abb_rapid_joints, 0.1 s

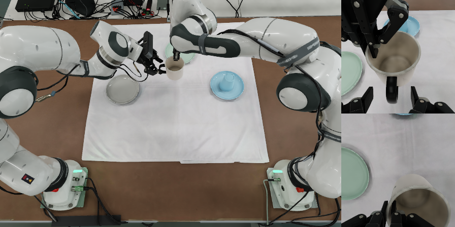R joints 36 39 9 -75 -3 118 141, 541 0 191, 1 8 -100, -100 9 -1, 11. L joints -30 19 -7 -118 -65 146 107, 500 74 174, 1 -67 -74, -100 -1 -1, 65. Camera -93 11 1018, 38 2 -93, 0 -100 -2
T_ROB_R: MoveAbsJ [36.4,38.6,9.0,-75.4,-3.2,118.3,140.6], vmax, fine, tool0;
T_ROB_R: g_MoveTo 10.7;
T_ROB_L: MoveAbsJ [-29.7,19.3,-7.2,-118.0,-65.1,146.3,107.1], vmax, fine, tool0;
T_ROB_L: g_MoveTo 64.7;

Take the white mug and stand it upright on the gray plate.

T_ROB_R: MoveAbsJ [36.4,38.6,9.1,-75.6,-3.2,118.5,140.6], vmax, fine, tool0;
T_ROB_R: g_MoveTo 0.2;
T_ROB_L: MoveAbsJ [-29.6,18.9,-7.2,-118.6,-65.2,146.0,107.2], vmax, fine, tool0;
T_ROB_L: g_MoveTo 65.0;
